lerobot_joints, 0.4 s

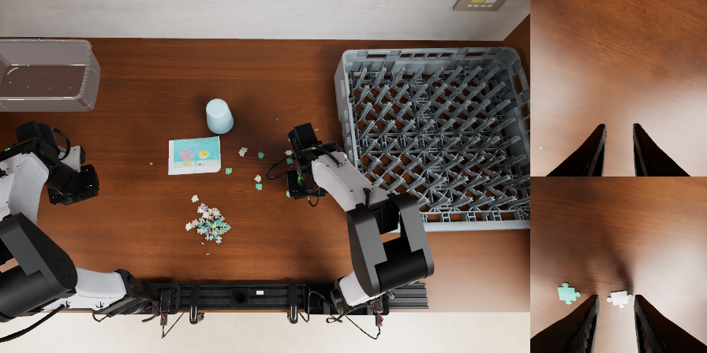R joints 19 99 55 -45 0 12, 270 -160 20, 2 0 -100, 11 -99 0, 30. L joints 27 94 61 -57 -1 7, 245 378 71, 0 1 -100, 35 -94 -1, 23. Camera 32 -45 885, 30 -1 -95, 0 -100 1
{"right_j1.pos": 18.6, "right_j2.pos": 99.2, "right_j3.pos": 54.8, "right_j4.pos": -44.7, "right_j5.pos": 0.4, "right_j6.pos": 11.6, "right_grip.pos": 32, "left_j1.pos": 27.3, "left_j2.pos": 93.9, "left_j3.pos": 60.9, "left_j4.pos": -56.9, "left_j5.pos": -1.4, "left_j6.pos": 6.6, "left_grip.pos": 25}

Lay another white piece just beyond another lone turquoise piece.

{"right_j1.pos": 18.5, "right_j2.pos": 100.7, "right_j3.pos": 54.7, "right_j4.pos": -44.7, "right_j5.pos": 0.4, "right_j6.pos": 12.0, "right_grip.pos": 31, "left_j1.pos": 27.3, "left_j2.pos": 93.9, "left_j3.pos": 60.9, "left_j4.pos": -56.9, "left_j5.pos": -1.4, "left_j6.pos": 6.6, "left_grip.pos": 25}
